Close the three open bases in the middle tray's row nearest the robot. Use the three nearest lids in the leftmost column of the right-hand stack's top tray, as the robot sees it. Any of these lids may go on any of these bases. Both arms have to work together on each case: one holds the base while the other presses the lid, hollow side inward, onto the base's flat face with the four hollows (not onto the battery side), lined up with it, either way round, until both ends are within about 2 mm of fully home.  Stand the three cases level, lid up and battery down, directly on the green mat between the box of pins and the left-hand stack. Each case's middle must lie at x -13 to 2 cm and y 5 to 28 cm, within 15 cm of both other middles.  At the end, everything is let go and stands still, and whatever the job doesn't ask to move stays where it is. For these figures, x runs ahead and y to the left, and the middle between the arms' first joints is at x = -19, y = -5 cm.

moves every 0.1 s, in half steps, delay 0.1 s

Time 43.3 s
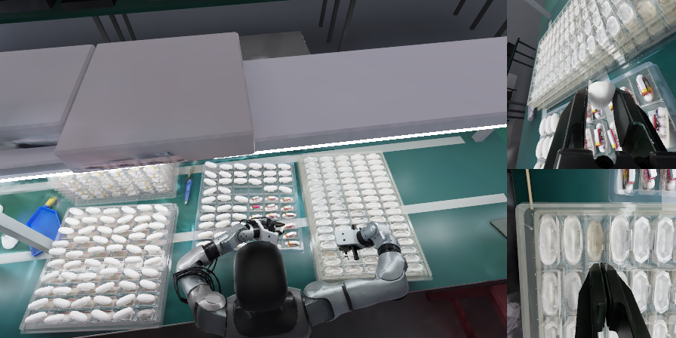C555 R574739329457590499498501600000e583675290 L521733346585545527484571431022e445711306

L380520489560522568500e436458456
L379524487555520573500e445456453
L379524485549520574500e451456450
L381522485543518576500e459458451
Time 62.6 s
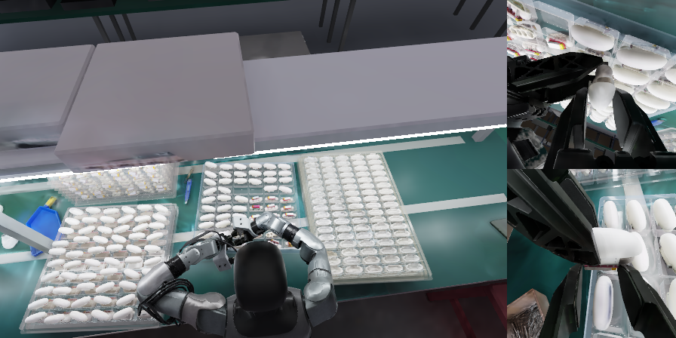C555 R473748339419554477487523597032e543709320 L471743340522585548406533486023e427695288

R498496500
hold
hold
hold
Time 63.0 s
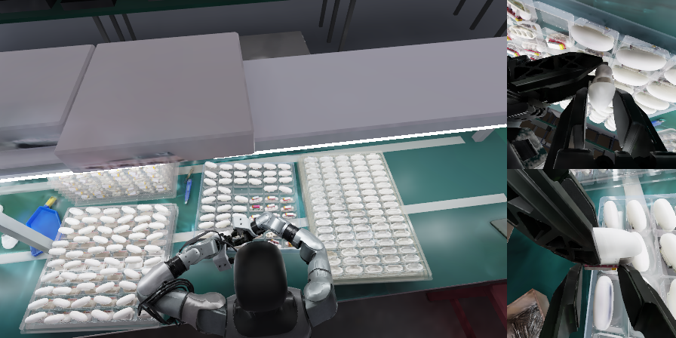C555 R473748339419555477487523597032e543709320 L471743340522585548407533486023e427695288

L498498500496496499500
L494494499494492497500
L496498499494492497500
L498502498
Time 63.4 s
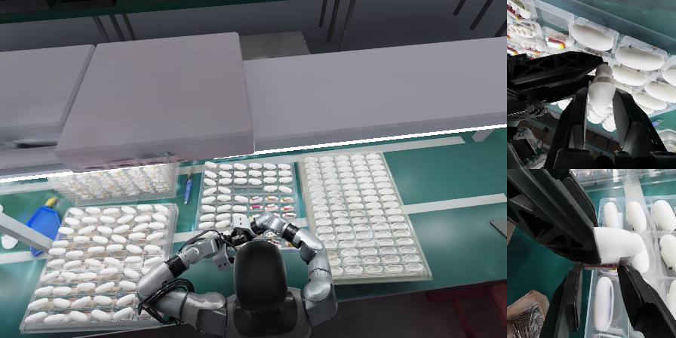C555 R473748339419554477487523597032e543709320 L471742340522586547407533483023e427695288

L500506498
L503508496
L503510494
L505512493
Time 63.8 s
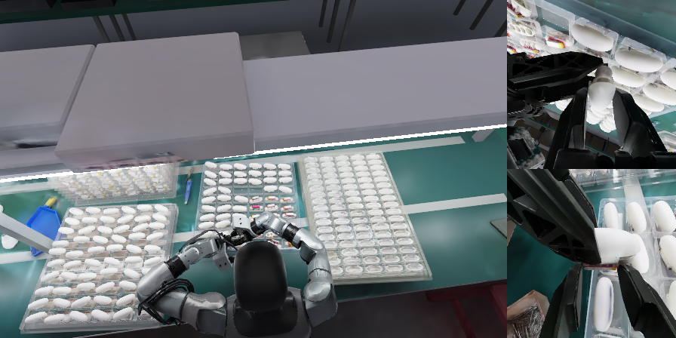C555 R473748339419554476487523596032e543709320 L471742339522586546408534481023e427695288

L505512491
L505510493
L500502498
L497494504
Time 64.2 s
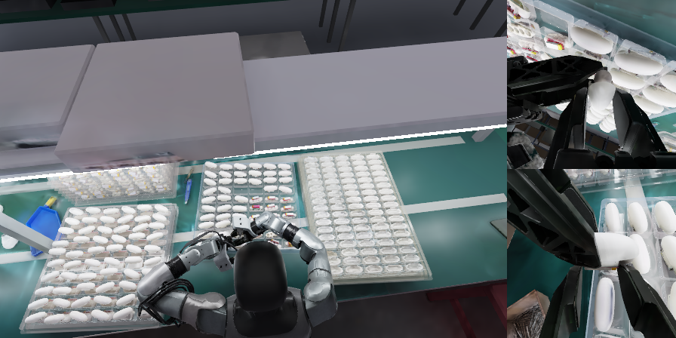C555 R473748339419554476487523596032e543709320 L471743339521586547408534481023e427695288

L498496502
hold
R502504500
hold
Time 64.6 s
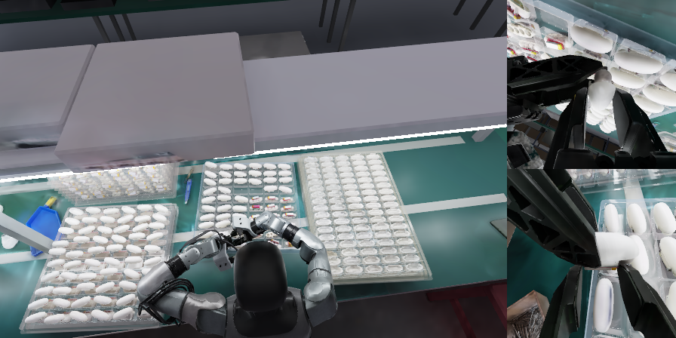C555 R473747339419554476487522597032e543709320 L471743339522586546408533481023e427695288

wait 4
R502502500498500498514
R502502500498500498513
R502502500500500498509
R499500496
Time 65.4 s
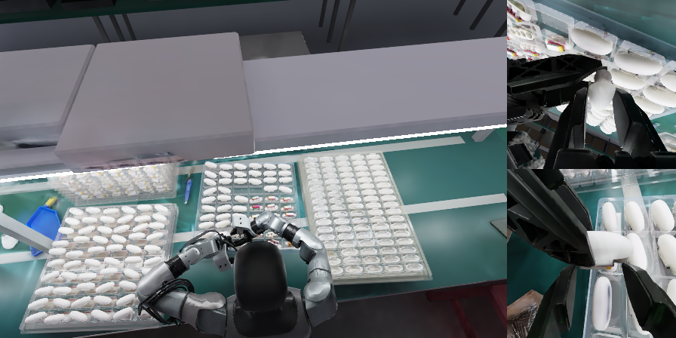C555 R473748340419554477488523597043e543709320 L471743339522586546408533482023e427695288

R499498496
R499498496
R514500498
R528500500
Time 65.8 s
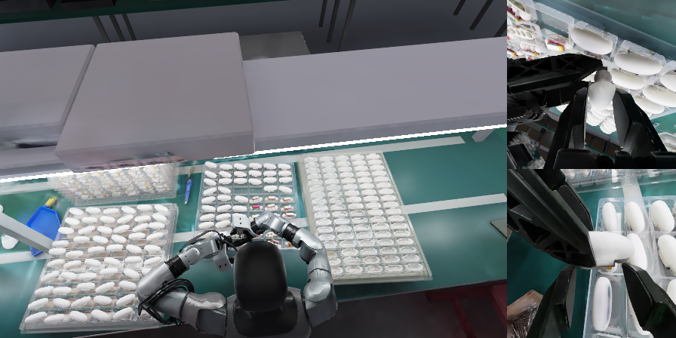C555 R473748340419555477488522597043e544709320 L471743339522586546408533481023e427695288

R546498501
R553496500
R563488500500500498500
R569480501501500492500
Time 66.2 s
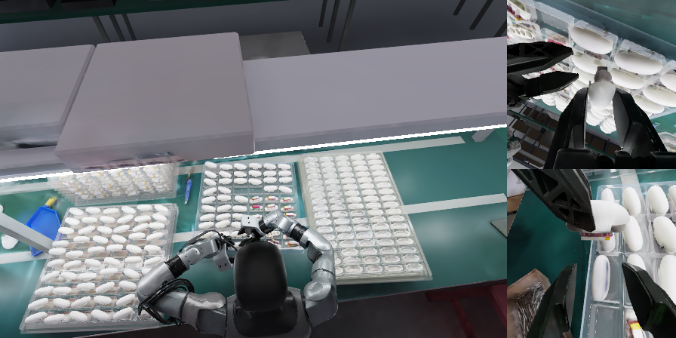C555 R482748341420556478489522597043e550708319 L471743339522586546408534481023e427695288

R571478499504500488500
R570480491502498486492
R573480485504498485492
R572480483502498484484
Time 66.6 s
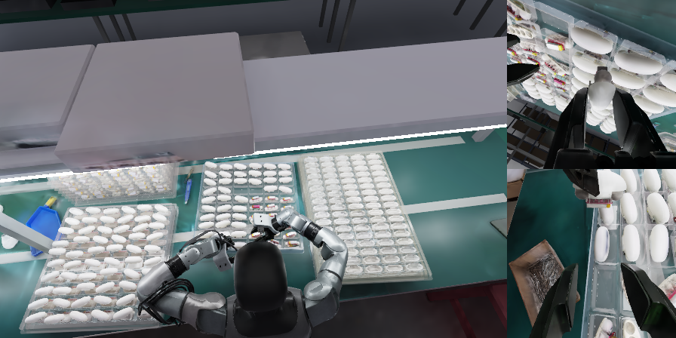C555 R496745341426564480490520598039e560704318 L471743339522586546408534481023e427695288

R570480479504500485484
R570482477504500485484
R572482477505500483485
R570482477505500483488
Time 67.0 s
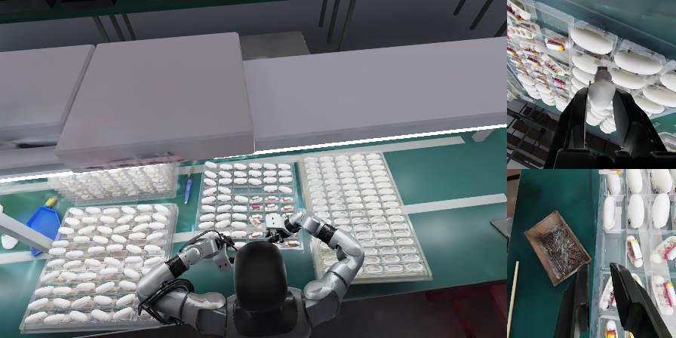C555 R510742338433572482492517598016e570697313 L471743339522586546408534481023e427695288

R572482477505500483491
R572482477505500483494
R572484477505500483500
R574486477507500481500
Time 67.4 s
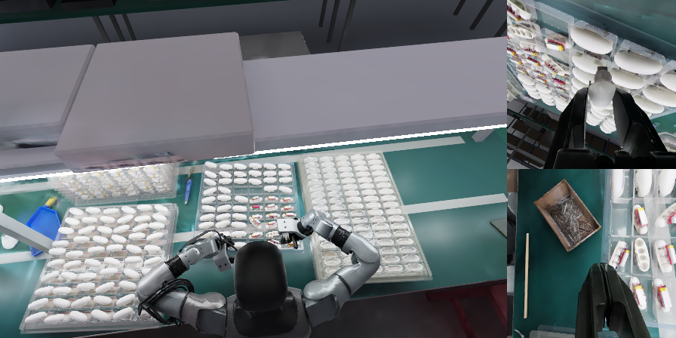C555 R523739335443581485494514599000e577690307 L471743339522586546408534481023e427695288

R574490479507500481500
R576494478507500479500
R578500478508500477500
R576502478508500477500
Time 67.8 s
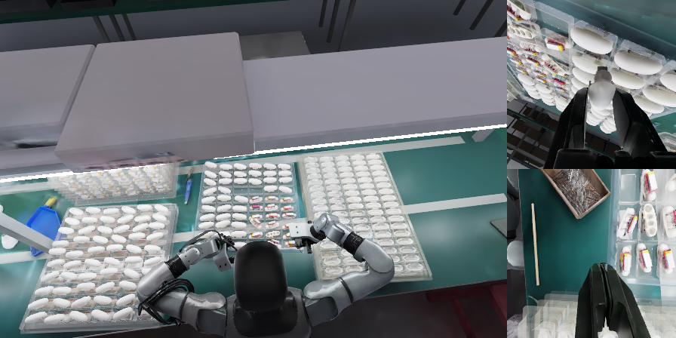C555 R537738330453588489496511599000e582682299 L471743339522586546408534481023e427695288

R576506478510498477500
R581510474508500475500
R581512474508500473500
R581512476508500475500
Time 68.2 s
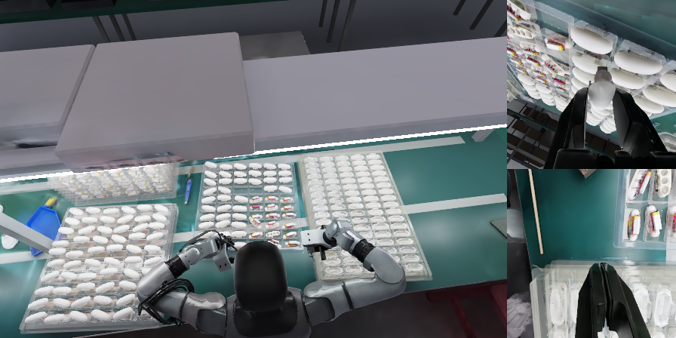C555 R550738326467594494497506600000e583675291 L471743339522586546408534481023e427695288

R580512478505500479500
R578512480505502481500
R557508487502502486500
R552508490502504490500
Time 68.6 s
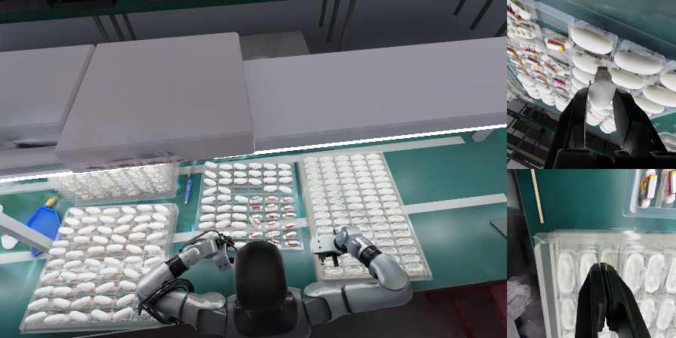C555 R562739323478597498496502600000e582669286 L471743339522586546408534481023e427695288

R548508493501504494500
R552506492499504494500
R546504493499504494500
R540504492499504494500
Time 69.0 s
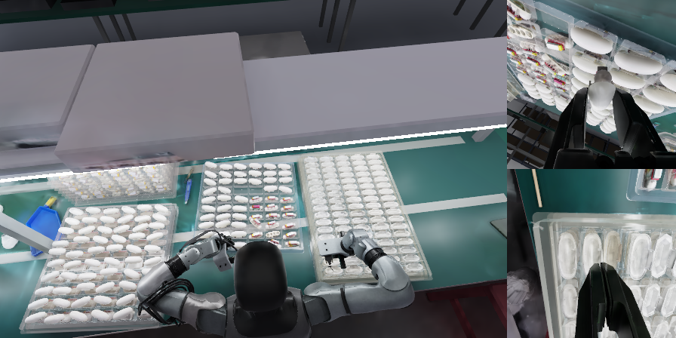C555 R567740322480598499496500600000e581667284 L471743339522586546408534481023e427695288

R536504491499504494500
R533506493499504496500
R533504493499504496500
R533504493497506493500
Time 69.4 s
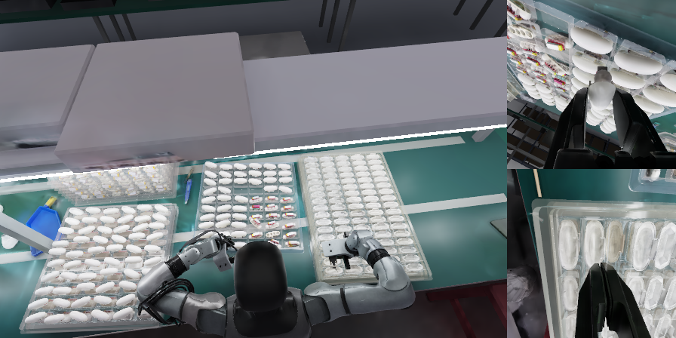C555 R571740322481598500495500600000e581667284 L471743339522586546408534481023e427695288

R531504493497506493500
R528504492497506493500
R524504492497504495500
R519504493
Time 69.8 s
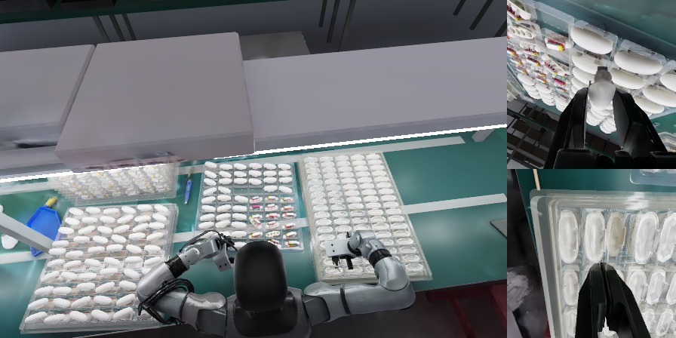C555 R573740322482598500496500600000e581667283 L471743339522586546408534481023e427695288

R519502495499504496500
R517504495499506496500
R515504492497506495500
R513502496
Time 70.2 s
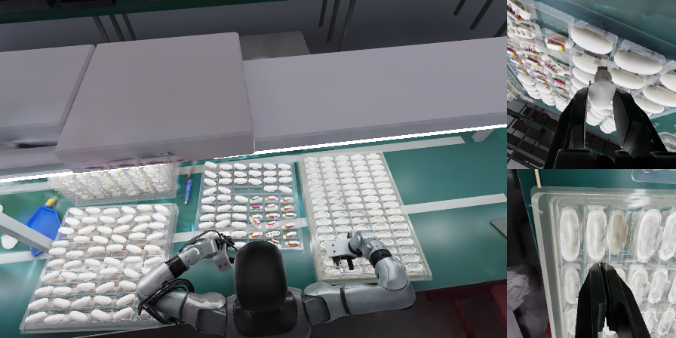C555 R574740321482598499496500600000e581667283 L471743339522586546408534481023e427695288

R509500497
R506500499
hold
hold
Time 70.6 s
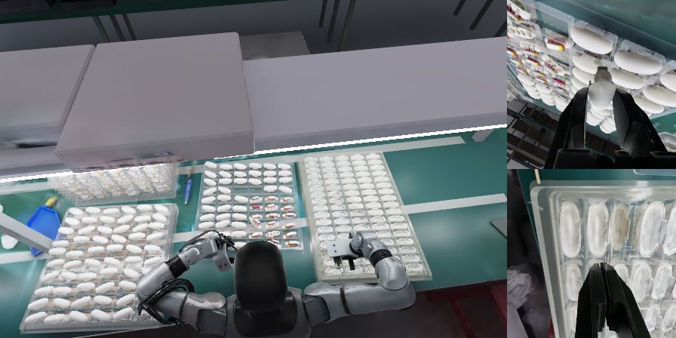C555 R575740321484599499498501600000e581667283 L471743339522586546408534481023e427695288

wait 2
L502500500e500502500
L505502497502504500500e500506500
L509506495502506498500e500512498
L517508493503510496500e501518496
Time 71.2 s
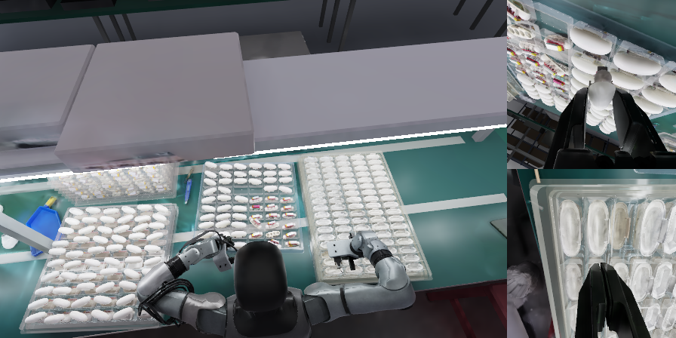C555 R575740321484599499498501600000e581667283 L471743339522586546408533481023e427696287

L524508490505512495500e501524494
L524508488507512495500e502530490
L525508486509512493500e500534484
L524506488511510492500e501536480
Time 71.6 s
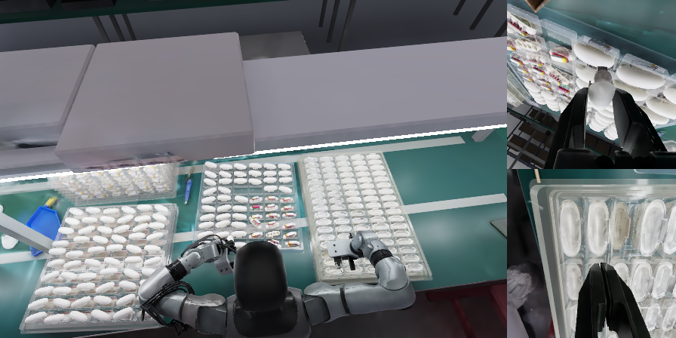C555 R575740321484599499498501600000e581667283 L474746336527585545408536486023e427700285

L520504487513508492500e502538472
L514504488515506494500e503540466
L506502489515502494500e505540458
L494502489517498497500e505536452
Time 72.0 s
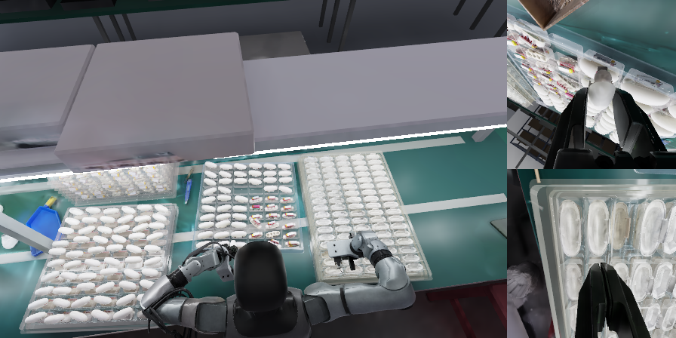C555 R575740321484599499498501600000e581667283 L476749332532582548409541490023e427707280

L484502487516494500500e507532444
L472504485515492504500e507528440
L462504484515488506500e510522437
L450506480512486512500e513514431
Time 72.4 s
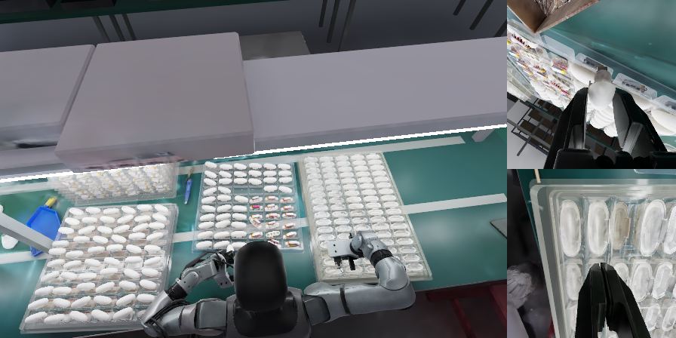C555 R575740321484599499498501600000e581667283 L473752328529579554410541487023e428712270

L441506477512484516500e515508431
L433506473509482522500e517502432
L426508466506482525500e517494432
L425506462504482527500e518488436
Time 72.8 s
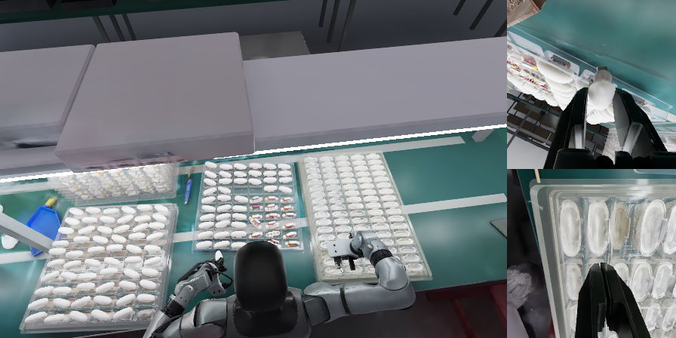C555 R575740321484599499498501600000e581667283 L461754323514579560408533478023e431713257

L424504458500482528500e517484440
L428500458498484528500e519482446
L434500457496488526500e517480454
L442500457494490525500e517478458
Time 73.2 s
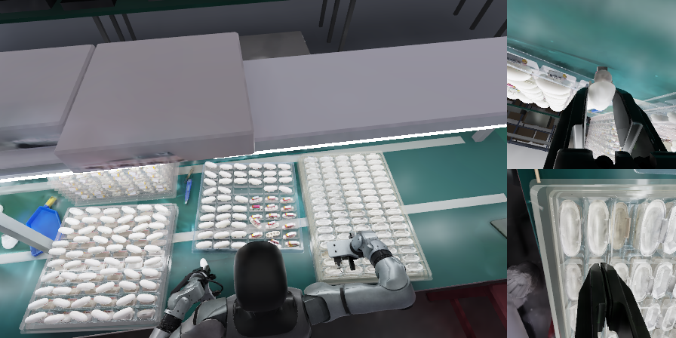C555 R575740321484599499498501600000e581667283 L448755316494580560407517468023e434710247

L453498462495492521500e513480466
L466498470496494515500e510484475
L479500479496496510500e509490483
L494502487e505496491
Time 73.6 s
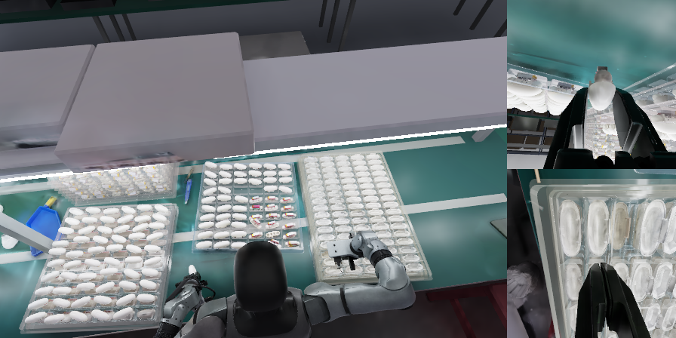C555 R575740321484599499498501600000e581667283 L439755310481580557407505462023e435707242

L502504490
L505506491
L505506491
L505506491
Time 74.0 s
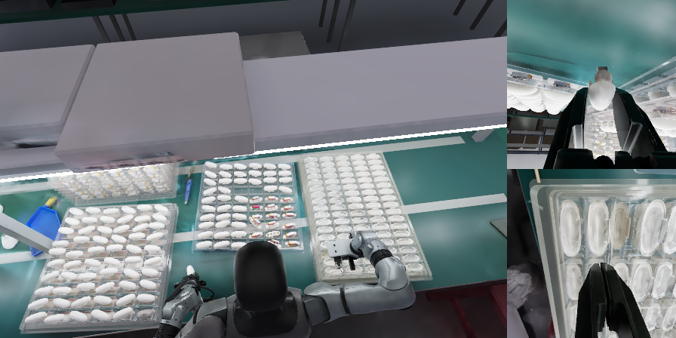C555 R575740321484599499498501600000e581667283 L438754310480579557408504462023e436707241

L505506491
L505506491
L505504495
L503504496
hold
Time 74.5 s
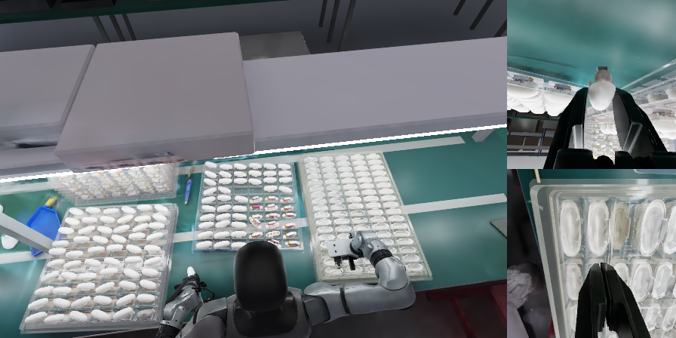C555 R575740321484599499498501600000e581667283 L439755309480580556408504462023e436707241

hold
hold
hold
L500512500
L500524500
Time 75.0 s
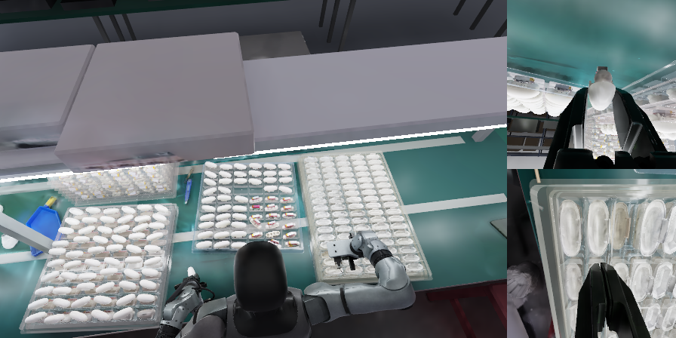C555 R575740321484599499498501600000e581667283 L439755309480580556407504462023e436707241

L500532500
L498528500
L498528502
L498528502
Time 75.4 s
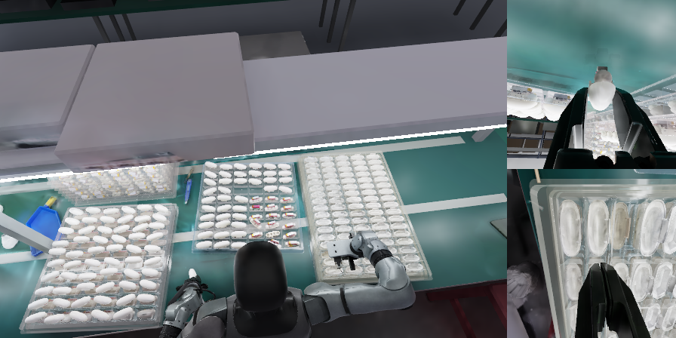C555 R575740321484599499498501600000e581667283 L439760309481581556407504462023e438710241

L500524502
L500518500e493498507
L500510502e489490508
L499506504
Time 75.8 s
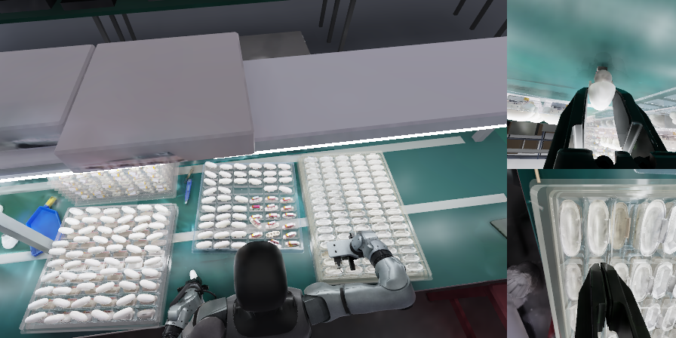C555 R575740321484599499498501600000e581667283 L439764309480581556407503462023e438711241

L500504502
hold
L500504498498502500514
L500502498498502500514
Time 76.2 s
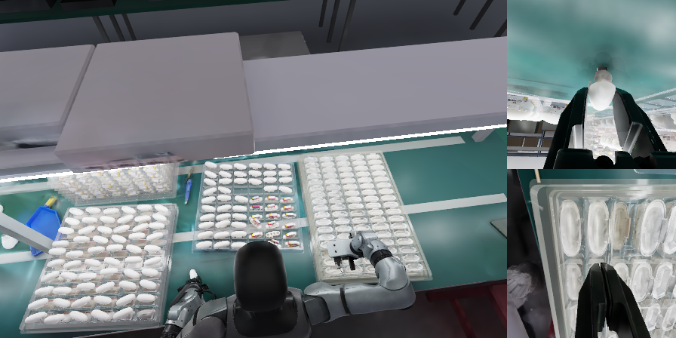C555 R575740321484599499498501600000e581667283 L439764309480580556408504462024e437710242

L500500500500500500510
hold
hold
hold
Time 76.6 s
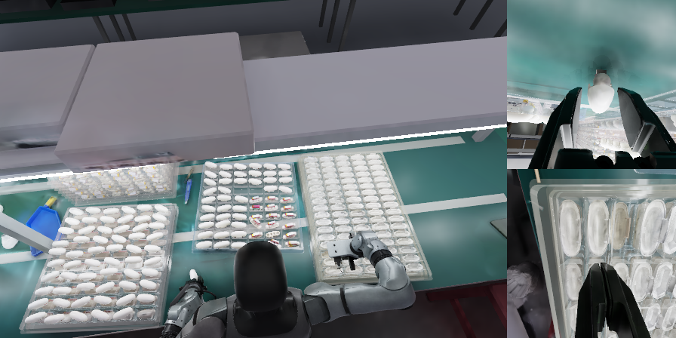C555 R575740321484599499498501600000e581667283 L439765309480581556407504462035e437710242

hold
L500494502
L500492500
L500480500
L500472500e483472503
L500468502e481470505
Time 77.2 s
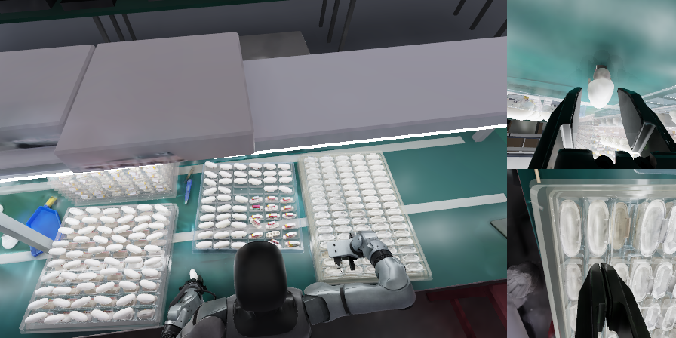C555 R575740321484599499498501600000e581667283 L439763309480580556407503462035e437709242

L499466504
L501464504
L501464504
L499464504
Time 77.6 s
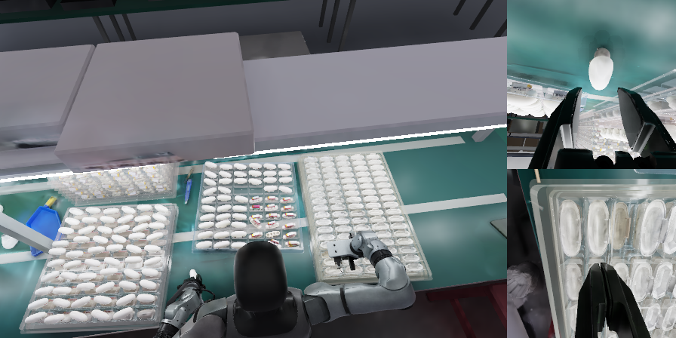C555 R575740321484599499498501600000e581667283 L439757309480580556408504462035e434704242

L500464502
L500474502
L500486502
L500496502
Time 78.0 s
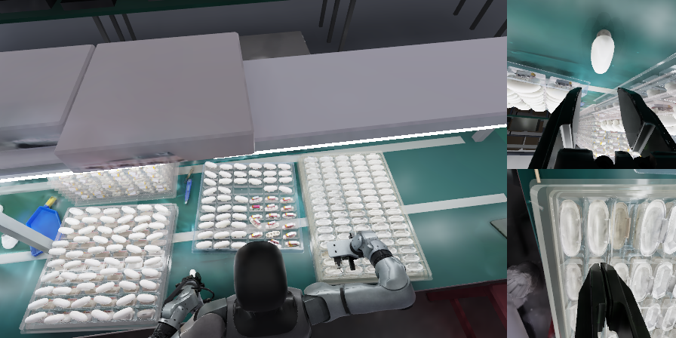C555 R575740321484599499498501600000e581667283 L439752309480580557408504462035e433701242

hold
hold
hold
R500516500502498488500
R500530500502498474500
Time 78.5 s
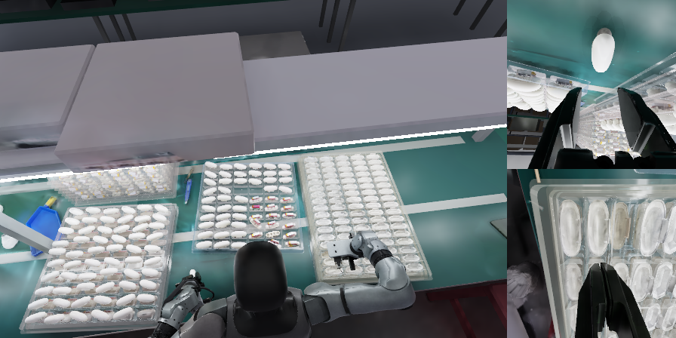C555 R575741321484599499498501600000e581667284 L439752309480580557408504462035e433701242

R500536502503498466500
R499530504503498466500
R501524504504500476500
R501520504502500484500
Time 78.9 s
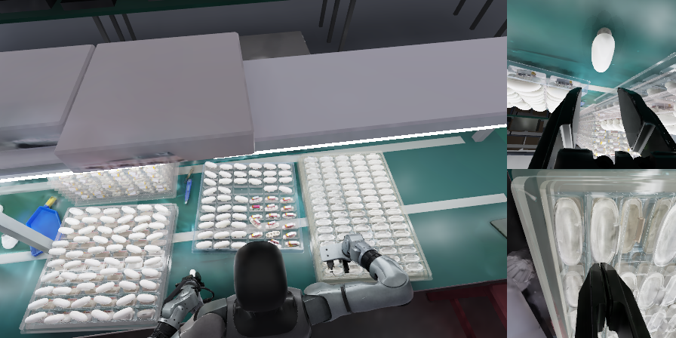C555 R575747320500600498497502600000e582670286 L439752309480580557407504462035e433701242

R503514505503500492500
R503512505
R502508502
R500506502
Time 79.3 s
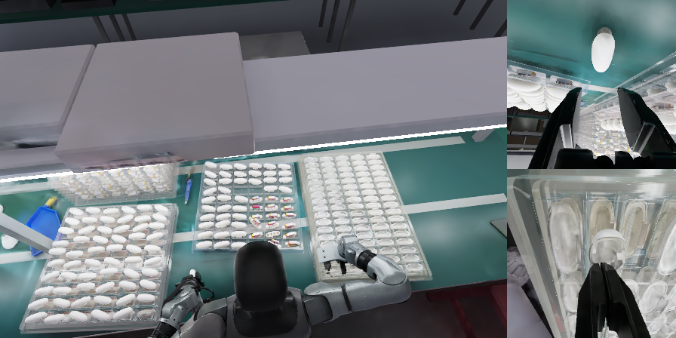C555 R574749320504600499497501600000e583672287 L439752309480580557407504462035e433701242

R493504503
R488504502
R482502501
R478502501
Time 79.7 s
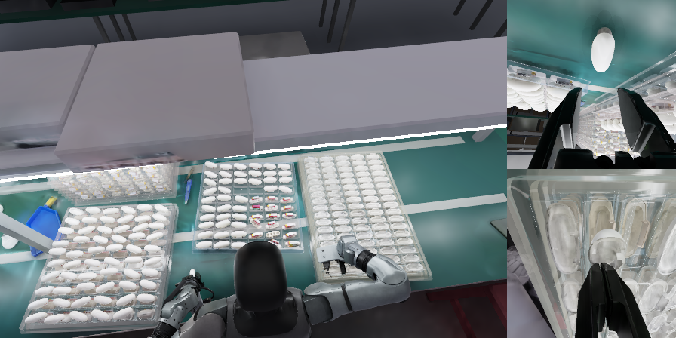C555 R574749321507600499499501600000e583673288 L439752309480580557407504462035e433701242

R480498501
R482492501501496504500
R488488502499494504500
R500484502
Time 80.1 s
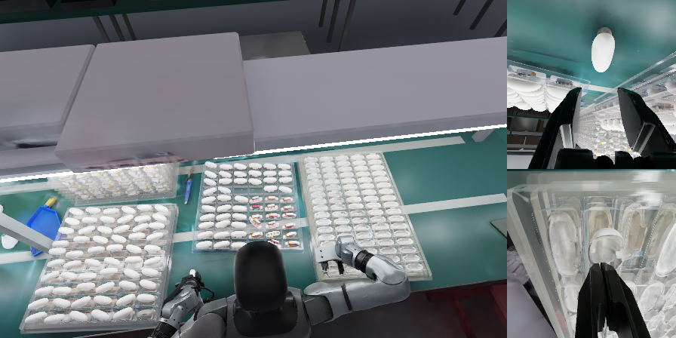C555 R573749321507600500498500600000e583673288 L439752309480580557407504462035e433701242

R510486504
R517492507
R509502505501500504500
R506510501
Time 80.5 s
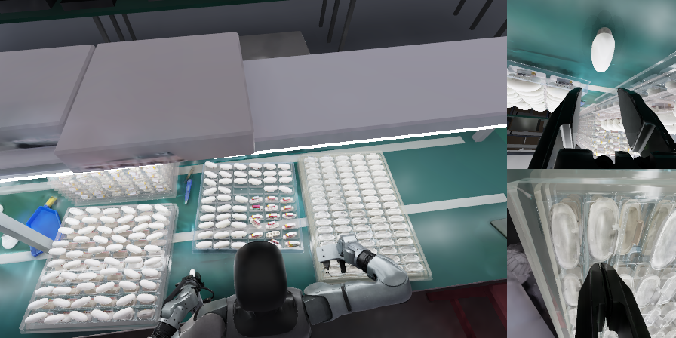C555 R574747321506600500497501600000e583671287 L439752309480580557407504462035e433701242

R502514500501500506500
R498516500501500506500
R496516501500500510500
R496514499500500514500
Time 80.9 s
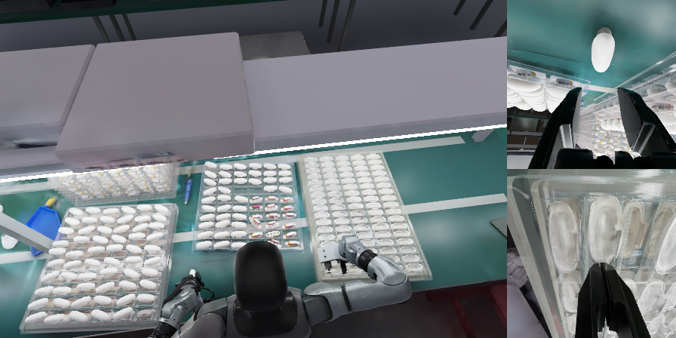C555 R574749321502600500496500600000e583672287 L439752309480580557407504462035e433701242

R496510499500500516500
R496506499500502516500
R492502499498502526500
R486500500498502536500
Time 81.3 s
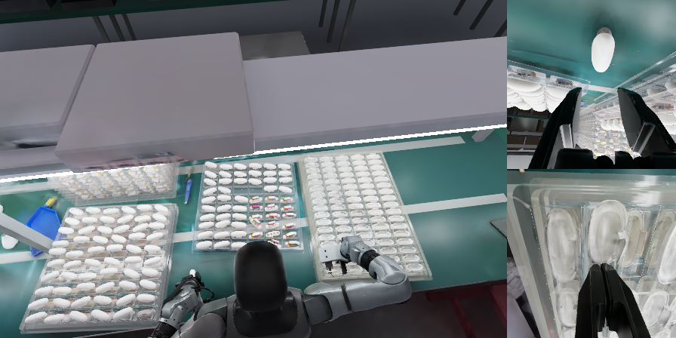C555 R573751321492600499496500600000e583673287 L439752309480580557407504462035e433701242

R480498499497502542500
R476498498499502544500
R470498497498500536500
R468498497500500528500
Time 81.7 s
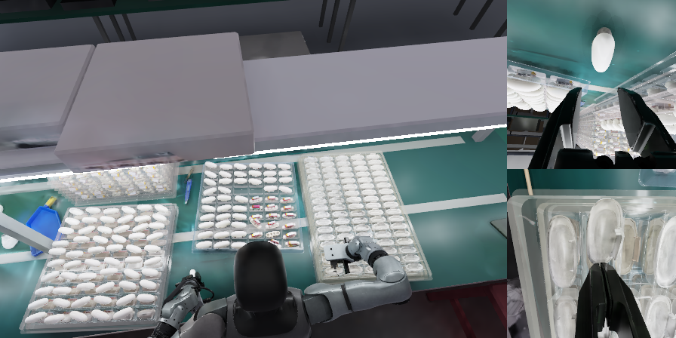C555 R571751321471596499497500600000e583673287 L439752309480580557407504462035e433701242

R468498497499500518500
R472498500500500512500
R474496500499500506500
R474494500
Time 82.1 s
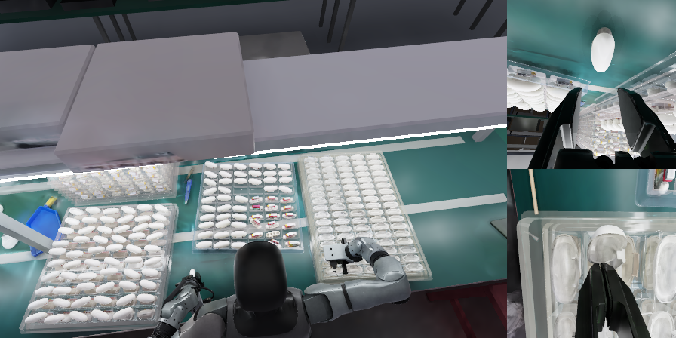C555 R567750321462592498497501600000e584675288 L439752309480580557407504462035e433701242

R476492500
R481490503
R487488504
R491488505
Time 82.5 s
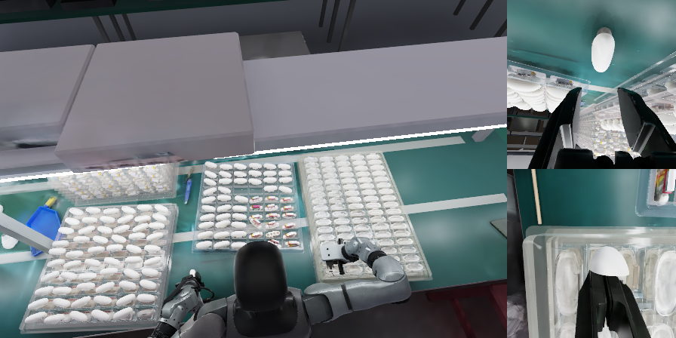C555 R564750320461592497497502600000e584674288 L439752309480580557407504462035e433701242

R495488503
R499490504
R517480505501500504500
R536470506503500507500
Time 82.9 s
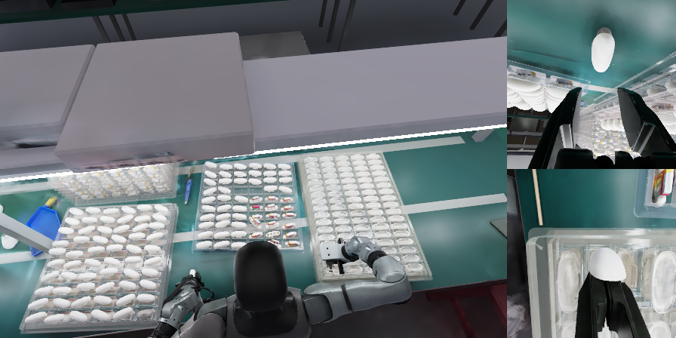C555 R564748320461592497497502600000e583673287 L439752309480580557407504462035e433701242

R560450507503502507500
R566438504501502508500
R546452505501502506500
R521474505
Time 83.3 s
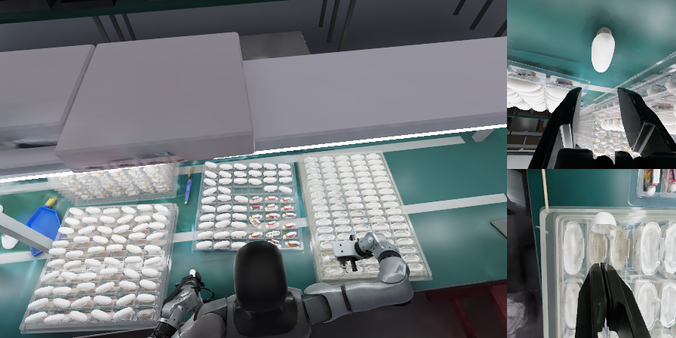C555 R572741321458591497497501600000e583671286 L439752309480580557407504462035e433701242

R504490503
R502496502
R502496502
R502496502
